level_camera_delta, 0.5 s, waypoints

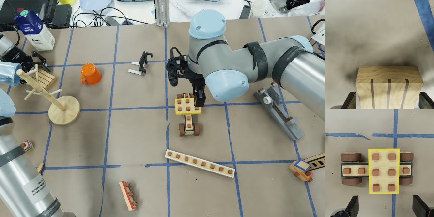R 81 645 346, 0 100 -2, -3 2 100, 76. L -591 787 524, 43 87 -26, 51 0 86, 86. Camera 802, -5 91 42, 100 5 0

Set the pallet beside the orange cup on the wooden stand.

R500500500501500499499 L501499500500500500443
